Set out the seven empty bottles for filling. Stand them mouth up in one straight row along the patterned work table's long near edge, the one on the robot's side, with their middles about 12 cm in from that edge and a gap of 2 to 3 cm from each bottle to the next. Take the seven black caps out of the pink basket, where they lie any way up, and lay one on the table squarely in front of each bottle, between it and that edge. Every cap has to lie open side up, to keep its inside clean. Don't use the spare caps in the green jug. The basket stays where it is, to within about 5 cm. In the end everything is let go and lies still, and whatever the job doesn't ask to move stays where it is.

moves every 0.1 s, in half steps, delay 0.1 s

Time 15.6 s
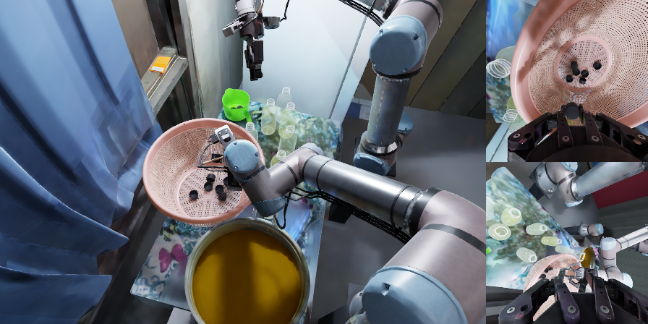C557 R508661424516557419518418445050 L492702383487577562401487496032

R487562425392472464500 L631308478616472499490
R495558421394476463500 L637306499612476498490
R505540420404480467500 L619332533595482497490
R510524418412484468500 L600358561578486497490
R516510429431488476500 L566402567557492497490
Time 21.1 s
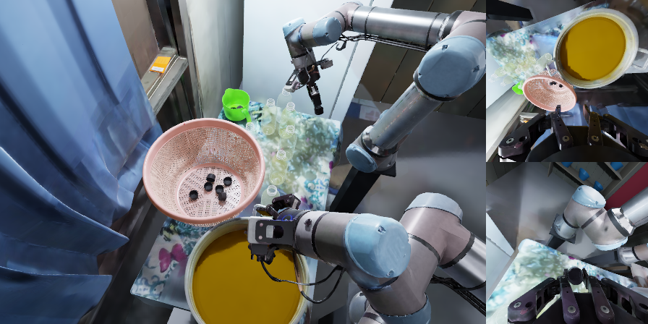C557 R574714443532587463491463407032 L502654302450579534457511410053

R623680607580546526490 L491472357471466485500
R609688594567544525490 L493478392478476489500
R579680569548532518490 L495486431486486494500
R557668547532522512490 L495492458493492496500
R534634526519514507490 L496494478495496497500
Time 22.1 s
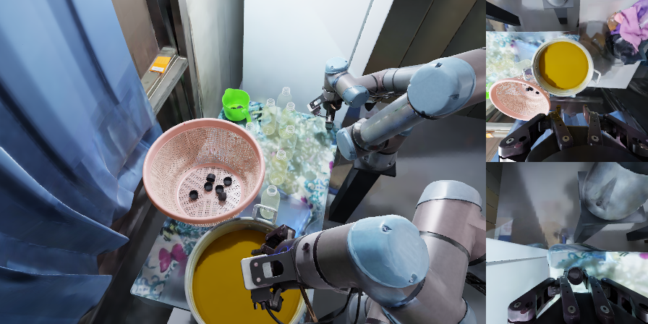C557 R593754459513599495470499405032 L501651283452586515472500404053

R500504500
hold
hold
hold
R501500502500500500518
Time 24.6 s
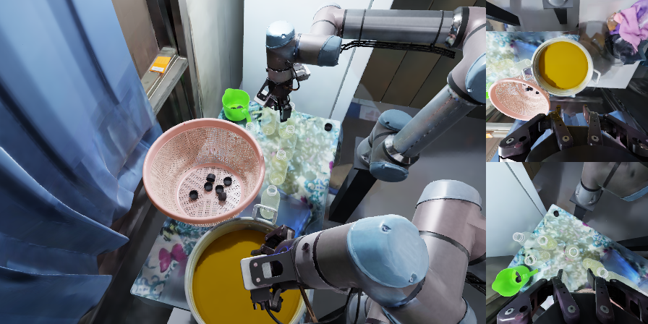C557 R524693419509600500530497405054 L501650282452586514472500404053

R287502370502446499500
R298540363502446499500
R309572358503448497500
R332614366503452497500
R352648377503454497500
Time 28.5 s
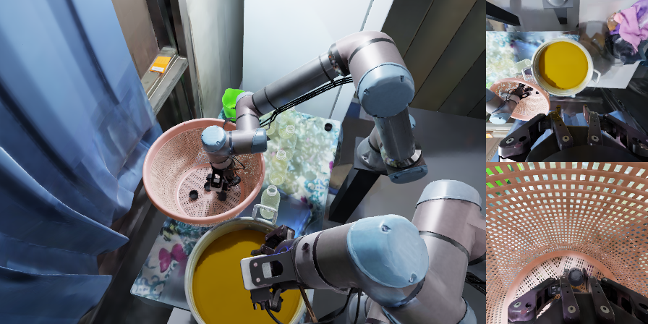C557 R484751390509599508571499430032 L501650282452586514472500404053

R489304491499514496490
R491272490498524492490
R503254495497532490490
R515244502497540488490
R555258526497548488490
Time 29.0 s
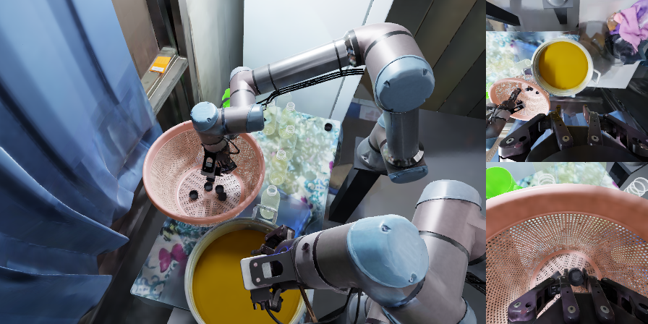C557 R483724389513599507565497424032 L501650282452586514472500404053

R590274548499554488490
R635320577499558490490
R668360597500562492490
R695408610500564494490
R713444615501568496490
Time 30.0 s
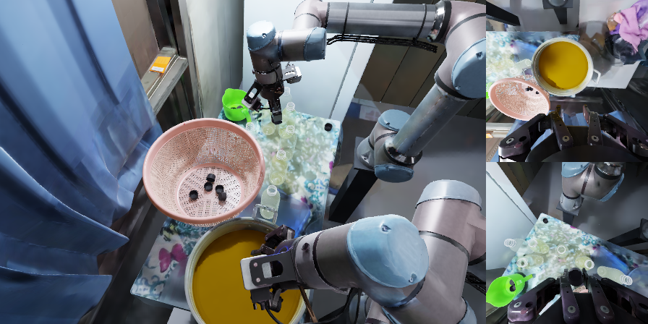C557 R534691415520598496504495400032 L501650282452586514472500404053

R708622577508560508490
R693648575508554508490
R681664576510548507490
R668680574508534506490
R660688574505524505490
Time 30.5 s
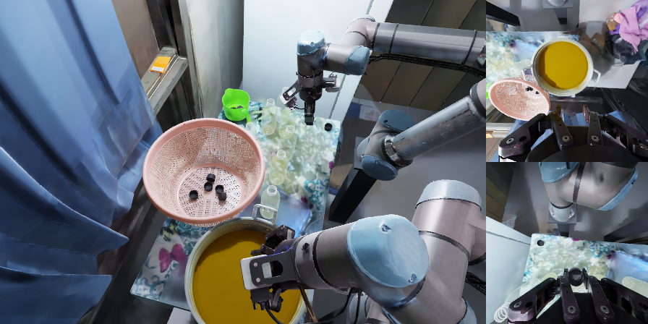C557 R561709426515599495478499403032 L501650282452586514472500404053

R643698568503514503490
R629704562502508501490
R598694545
R571682532
R545646519
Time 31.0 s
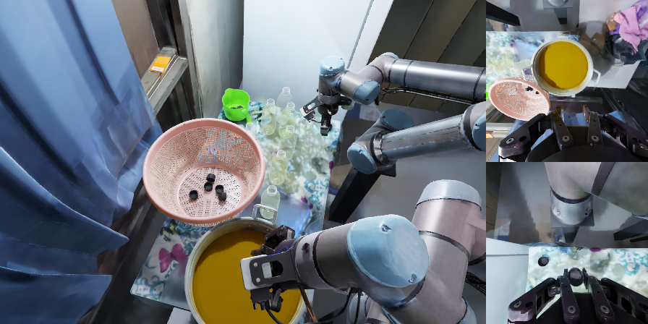C557 R583741437513599496470500405032 L501650282452586514472500404053

R525616510
R513576503
R506546500
R504524501
R502512499
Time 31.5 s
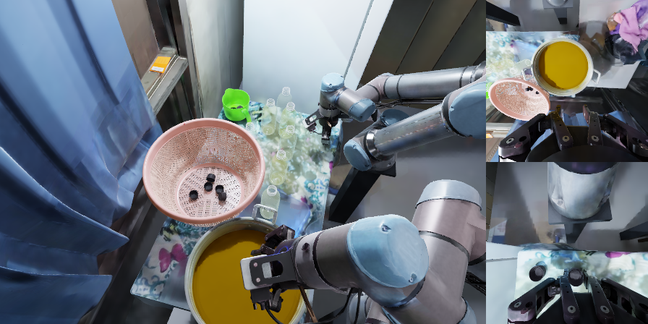C557 R586755438513599496470500405032 L501650282452586514472500404053

R501504502
hold
hold
hold
R500500500500500500518
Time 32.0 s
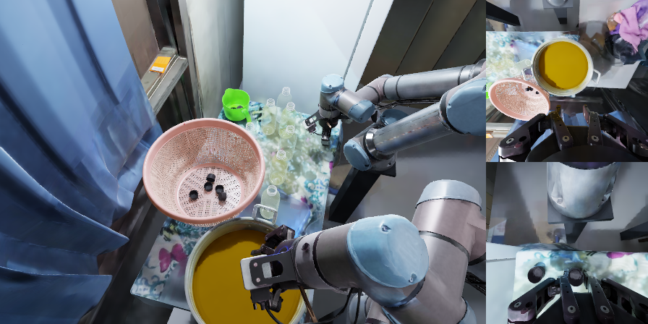C557 R586755438514599496470500405032 L501650282452586514472500404053

R500498500500500500518
R498476501500500500522
R496454501500500500522
R487402499500500500518
R478358496
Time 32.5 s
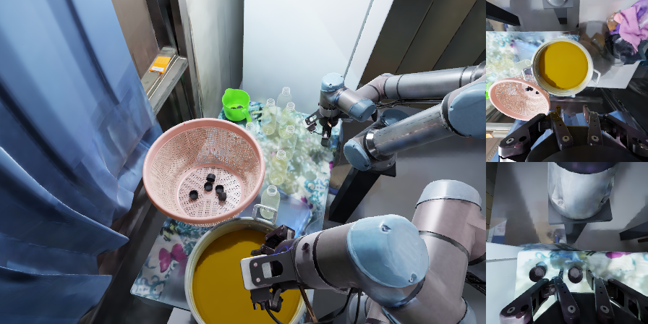C557 R586752439514599496470500405053 L501650282452586514472500404053

R449324479500496500500
R423302463
R390304441500486500500
R365312423500480500500
R343328413500472500500
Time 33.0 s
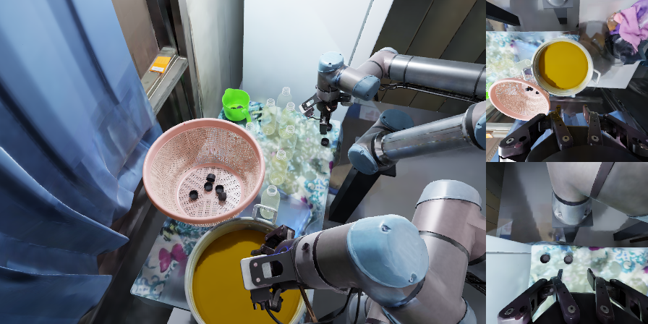C557 R577728436514599496472500404054 L501650282452586514472500404053

R326340405500466500500
R312356405499462502500
R300366408499458504500
R289384413498454507500
R280398418498450507500
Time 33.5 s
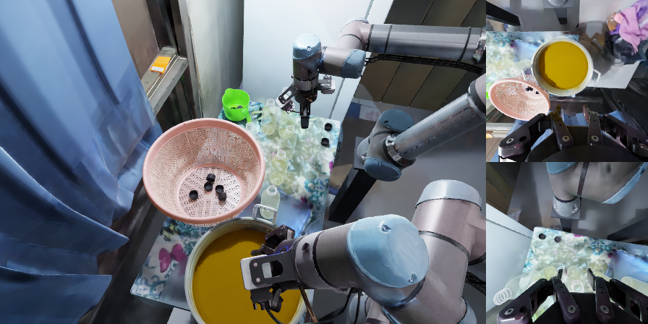C557 R548703422513599499492500400054 L501650282452586514472500404053

R270422419496448509500
R263442418497446511500
R262472413495446512500
R262496406494446514500
R266526397492446517500
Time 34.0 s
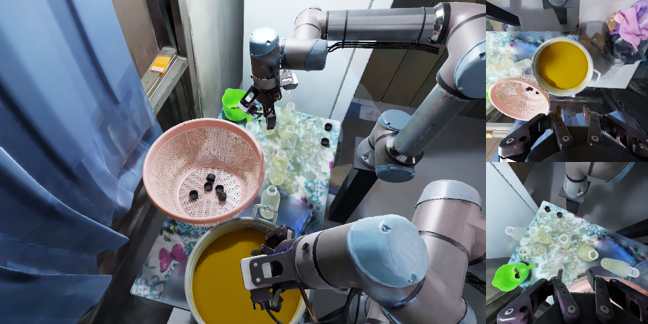C557 R513693410508600500519499402054 L501650282452586514472500404053

R272546389493446519500
R281568382491448519500
R288584378491450519500
R298604378491452519500
R306620377491456519500
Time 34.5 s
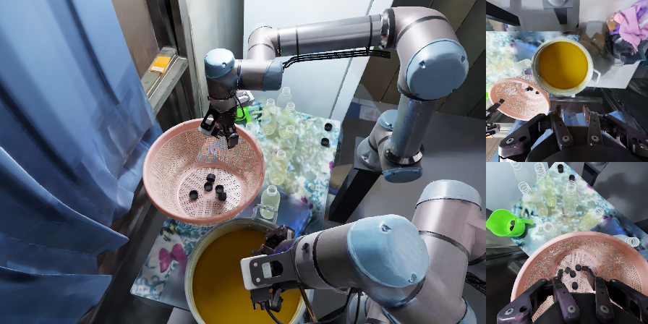C557 R482700395500600497543498410054 L501650282452586514472500404053

R332646389490462517500
R357668403492468515500
R396674425494476510500
R429670445496484507500
R457642464497492505500
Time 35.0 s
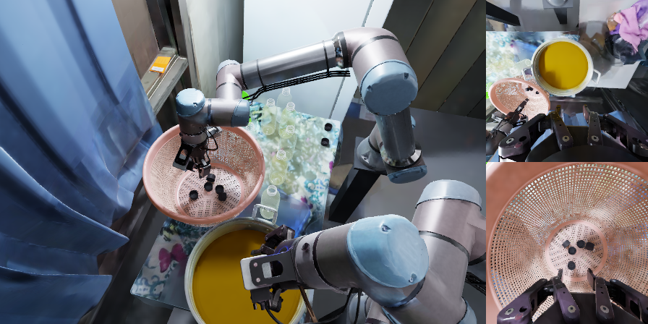C557 R458722380493599492559498419054 L501650282452586514472500404053

R475614476
R488578487
R495548491
R498526494
R501514496
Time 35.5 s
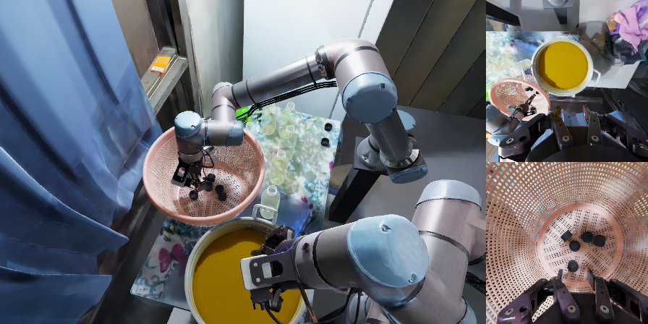C557 R454738377491599491561499421054 L501650282452586514472500404053

R501506498
R501504498
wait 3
R499520496
R496540495
R494568493
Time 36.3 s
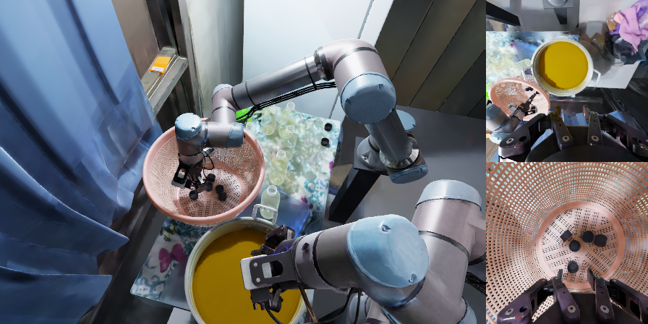C557 R454740376491599491561498421054 L501650282452586514472500404053

R492590492
R492586492
R492576494
R495554495
R497534497
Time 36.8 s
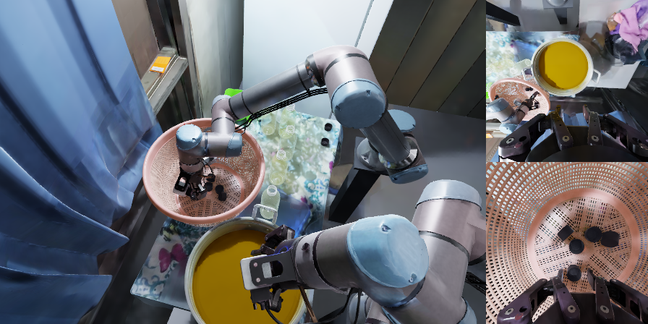C557 R453751376491599491561498421054 L501650282452586514472500404053

R499516498502500499460
R500506500502500499460
R500502500502500499460
hold
R500498500500500500460
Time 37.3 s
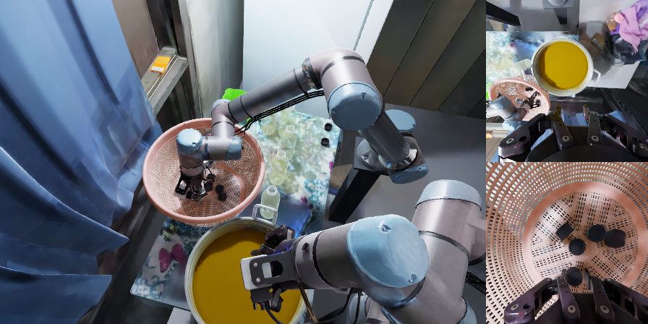C557 R452754375491599492561499421032 L501650282452586514472500404053

R500498500500500500468
R500498500500500500468
R500498500500500500468
R501478502
R501456504
R506404507
R509356510
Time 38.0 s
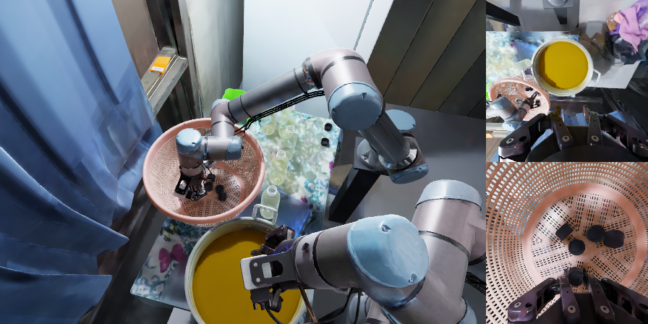C557 R453751375492599492561499421032 L501650282452586514472500404053

R519314517500502500490
R531286521502504499490
R559278531504506499490
R585280539504508499490
R624300549505510496490
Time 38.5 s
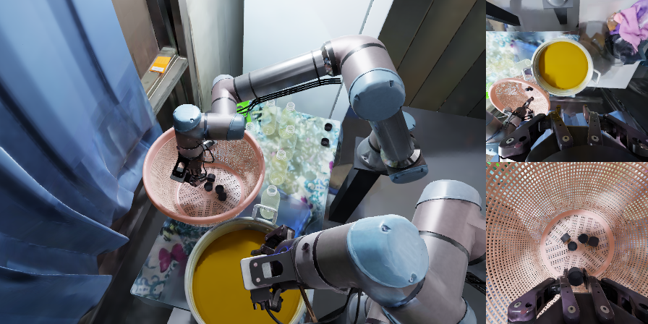C557 R457723378492599493560499420032 L501650282452586514472500404053

R653320557505512496490
R682352566505514495490
R700374569505516495490
R713398574505518495490
R722416573506518492490
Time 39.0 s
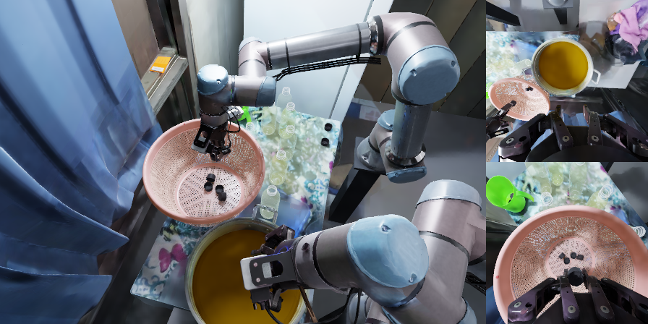C557 R482699387494600496554500416032 L501650282452586514472500404053

R731436575506520492490
R734452574506522492490
R737476575504524493490
R739494575504526493490
R736524573504526491490
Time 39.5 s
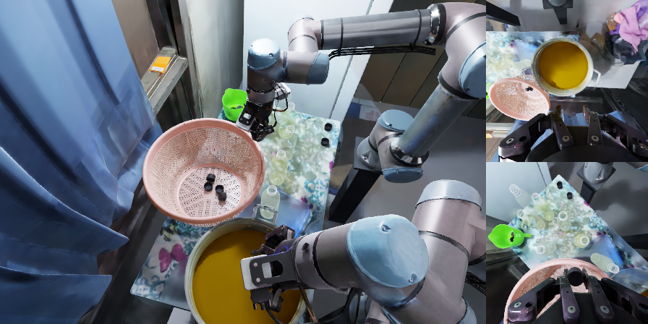C557 R517690399498600499545500411032 L501650282452586514472500404053

R731550571504526491490
R722584565504526491490
R710610562502526491490
R695638558502526491490
R681658554502524493490
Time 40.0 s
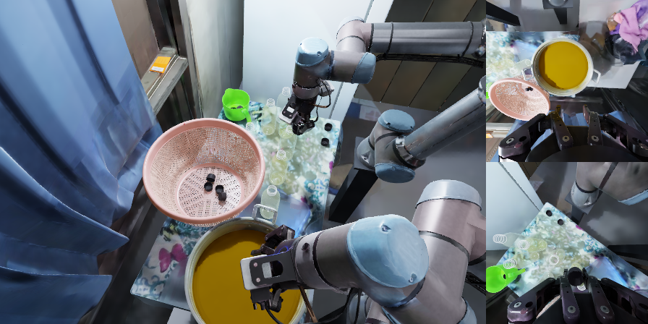C557 R550701409503600501532500405032 L501650282452586514472500404053

R663678548500522494490
R651692543501518496490
R624704534501512498490
R601710528499508498490
R569698518
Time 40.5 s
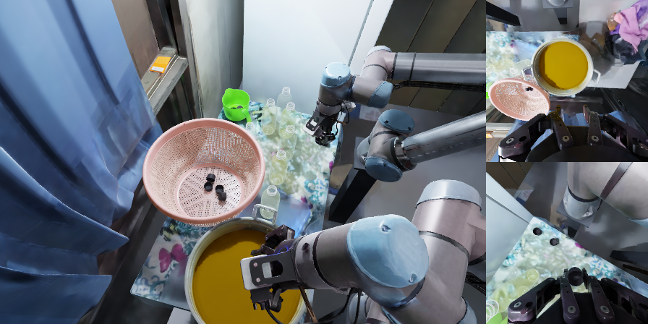C557 R571725416506600501523500403032 L501650282452586514472500404053

R546682510
R528644505
R517612501
R510572499
R506544498
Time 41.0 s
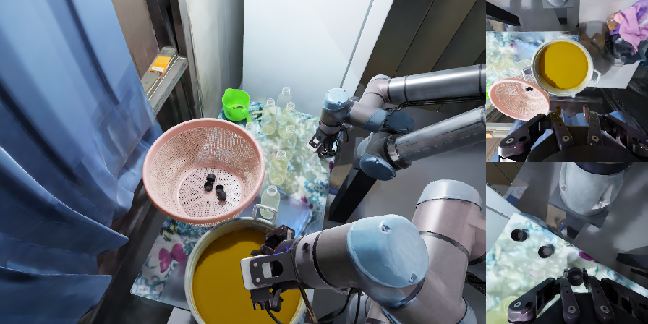C557 R578750417507600501522499402032 L501650282452586514472500404053

R504524499
R502512499
R500506500
hold
hold
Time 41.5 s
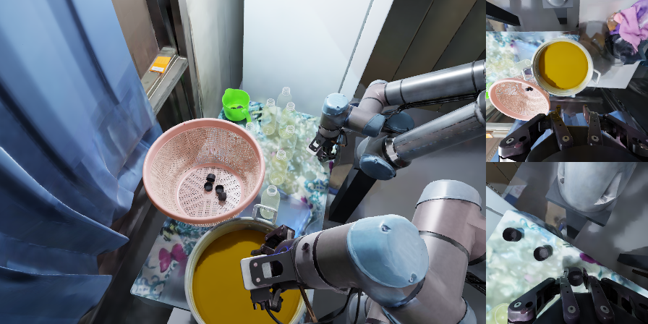C557 R579754417507600501522499402032 L501650282452586514472500404053

hold
hold
hold
R502500499500500500518
R500498500500500500518
R500478500500500500514
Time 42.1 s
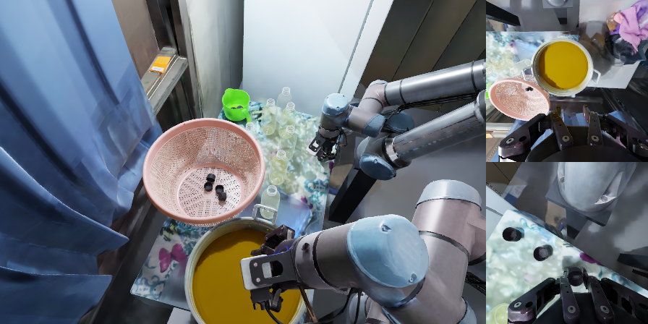C557 R579754417506600501522499402032 L501650282452586514472500404053

R500458500500500500514
R491408496504504499510
R482366495508510500500
R458328485514518498500
R439302475518526497500
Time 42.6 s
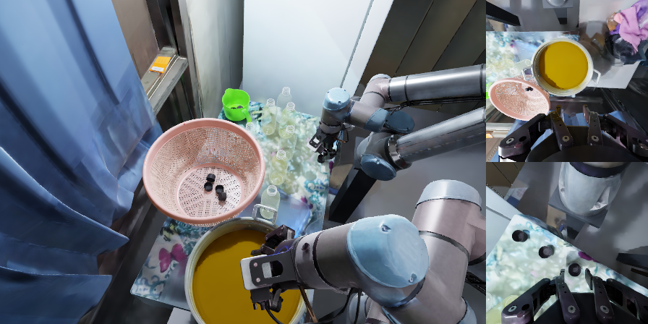C557 R577743417507600503519501402046 L501650282452586514472500404053

R413294464520536497500
R393292457522542496500
R370304451519550495500
R351316448519556495500
R329336446515564496500
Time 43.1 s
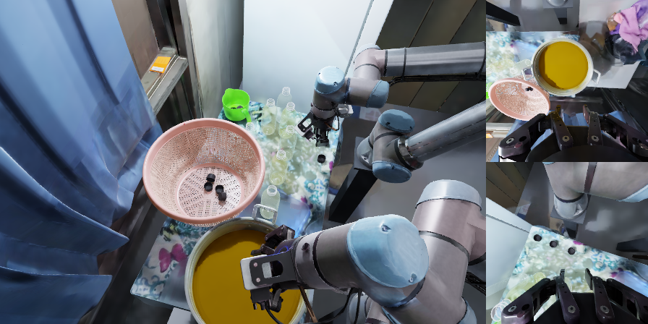C557 R562713412511599511499511401046 L501650282452586514472500404053

R314352444512568497500
R299376442508574500500
R288396441504578501500
R278426439499580504500
R271450437495582505500
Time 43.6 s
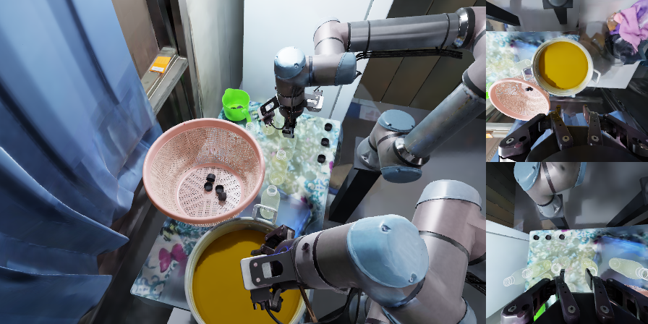C557 R533693404516598510463516409046 L501650282452586514472500404053

R270488433490582507500
R269518431486582510500
R279560431484578511500
R290592430483574513500
R311628432484562511500
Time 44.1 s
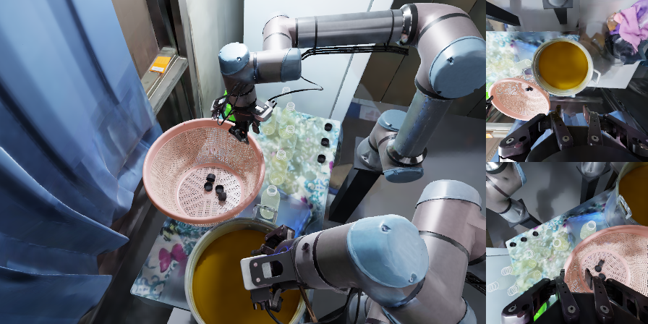C557 R498694394513599498428508431046 L501650282452586514472500404053

R330656433486552510500
R371680440490536507500
R404696448495522504500
R443688460497512503500
R472678468498506501500
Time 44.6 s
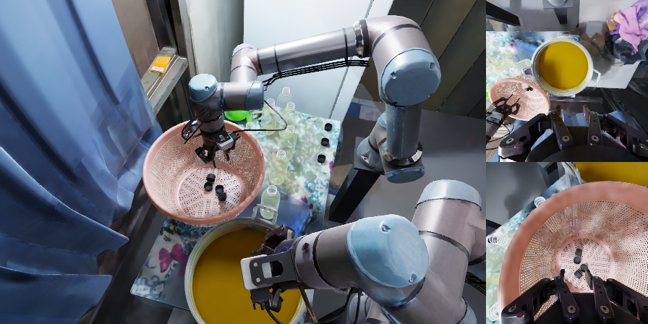C557 R477719385507599491415502448046 L501650282452586514472500404053

R490642478
R500612484
R503574489
R502544493
R503524495
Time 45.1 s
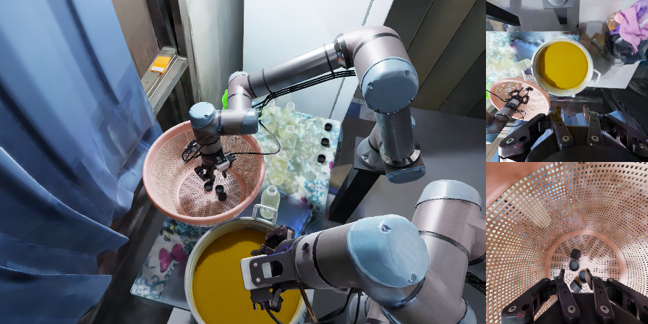C557 R476738383507599490414501449046 L501650282452586514472500404053

R501512498
R501506498
hold
hold
hold
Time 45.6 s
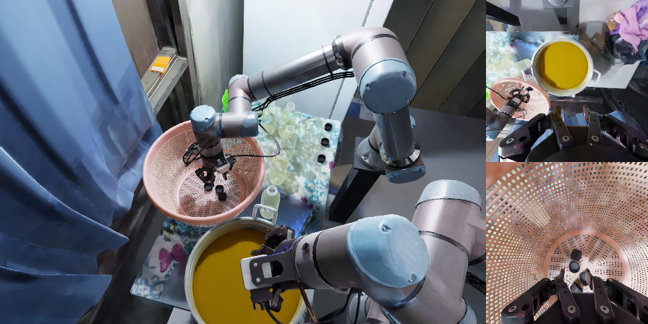C557 R476739382507599490414501449046 L501650282452586514472500404053

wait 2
R499518496499500502500
R498536494497500505500
R500564492496500507500
R501588489494500510500
R501584489496500507500
R502576491
R501552496
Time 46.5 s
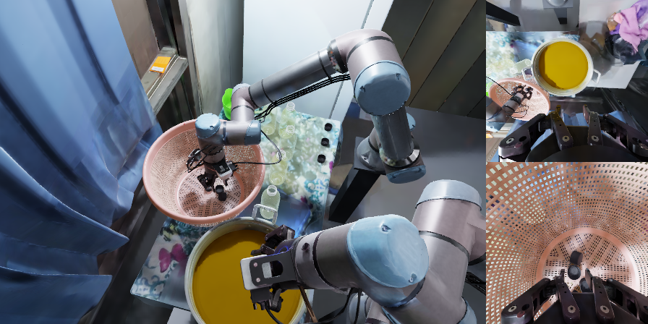C557 R476750381504599488414497449046 L501650282452586514472500404053

R501532498
R499516498500500500460
R500506500500500500460
R500500500500500500460
hold
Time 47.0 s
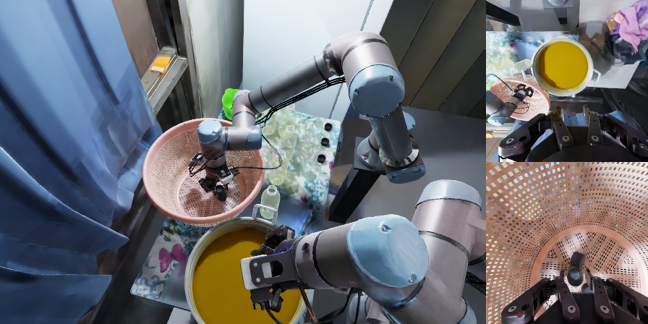C557 R476754380503599487414496449033 L501650282452586514472500404053

R500498500500500500468
R500498500500500500468
R500498500500500500468
R499476502
R499454504
R499400511500496500490
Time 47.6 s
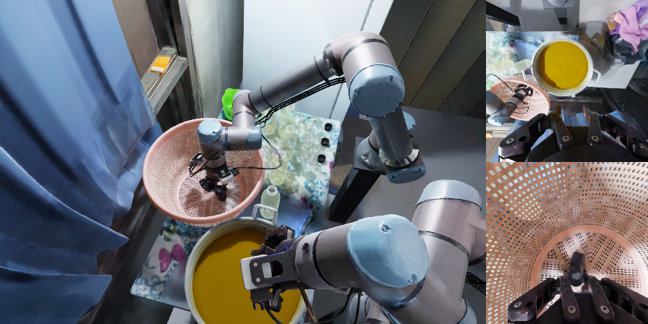C557 R476753380504599487414497449032 L501650282452586514472500404053

R496350516502494499490
R504306522503482497490
R511276524504474493490
R541264528506462490490
R569262531507454488490
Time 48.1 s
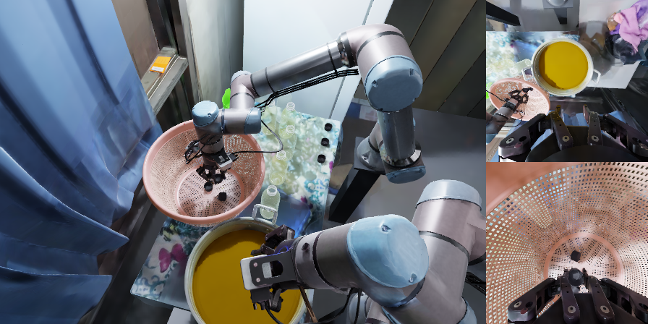C557 R477728383507599489418499443032 L501650282452586514472500404053

R613280533507448490490
R646298534507446490490
R681328537506444492490
R704352539507444494490
R725388539505446496490
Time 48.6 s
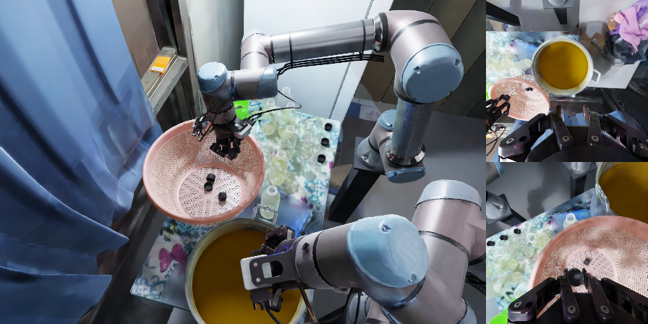C557 R496697387514599495437505423032 L501650282452586514472500404053

R738418542504450501490
R742468541501454504490
R743512538500458508490
R731566531499464511490
R717610527497468513490
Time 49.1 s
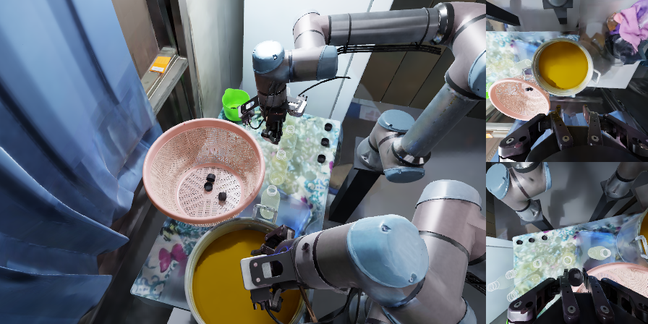C557 R532690393513599500457506410032 L501650282452586514472500404053

R697648522496474514490
R681674518496478514490
R661696513495484512490
R646710509496488509490
R620720506498492507490
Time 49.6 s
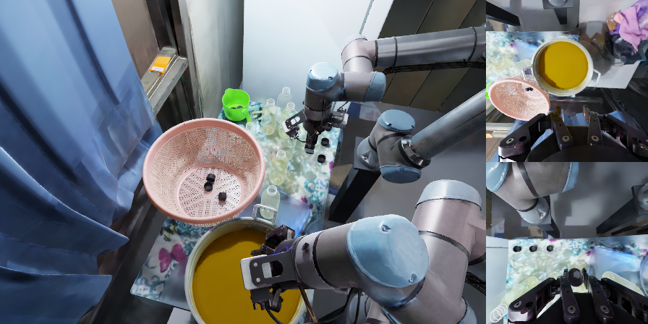C557 R560714396507600499468501405032 L501650282452586514472500404053

R599726504499496504490
R568710504
R546692502
R527654501
R517620501
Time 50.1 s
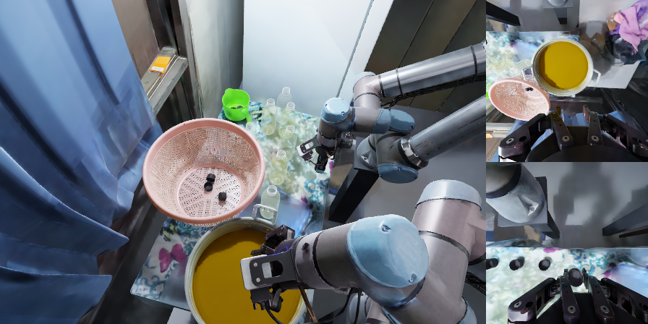C557 R571746396505600499470500405032 L501650282452586514472500404053

R511578501
R506546500
R502524501
R500510500
R500504500
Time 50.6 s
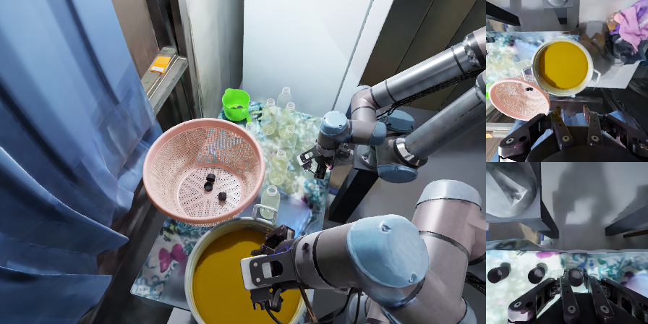C557 R573755396505600499470500405032 L501650282452586514472500404053

hold
hold
hold
R499500502500500500518
R499500502500500500518
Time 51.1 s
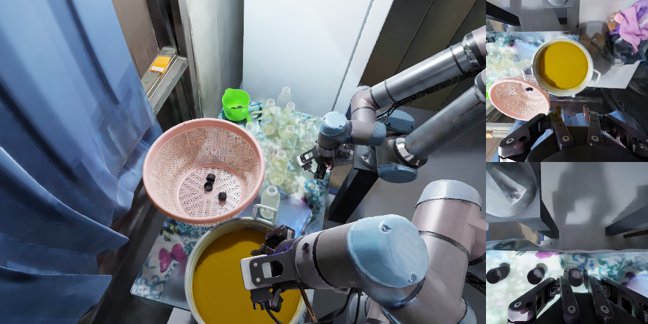C557 R573755396505600499470500405032 L501650282452586514472500404053

R498476501500500500522
R496454501500500500522
R482404495500506500518
R466360489500514500500
R438322478500530500500
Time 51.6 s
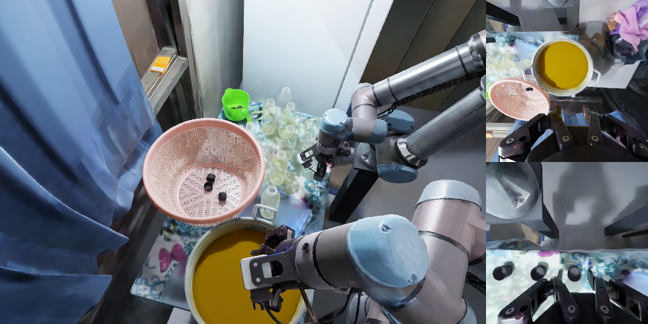C557 R572750396505600499469500405053 L501650282452586514472500404053

R412300468500542500500
R387292461501558502500
R368290458501568502500
R348302459501580502500
R332312462501586502500
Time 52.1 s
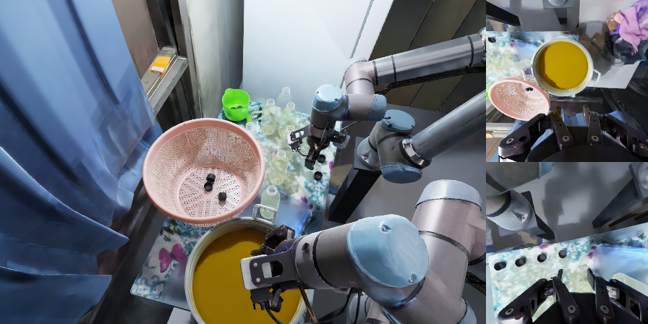C557 R556719391504600498445500417054 L501650282452586514472500404053

R311334470501594502500
R294354474502598501500
R277386483502600499500
R262412489502602499500
R255454491504600499500
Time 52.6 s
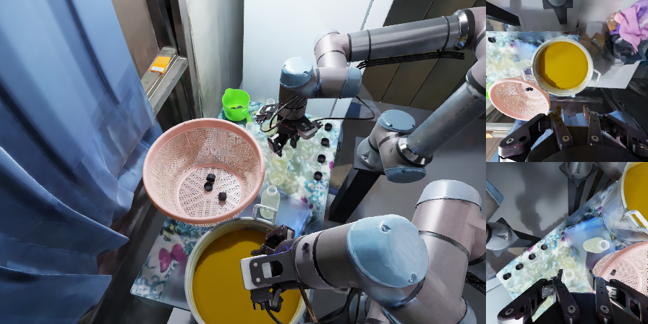C557 R526696387502600497411500454054 L501650282452586514472500404053

R249486493504600501500
R252530490504594501500
R256564489506590500500
R272604487504580501500
R286634485504572501500
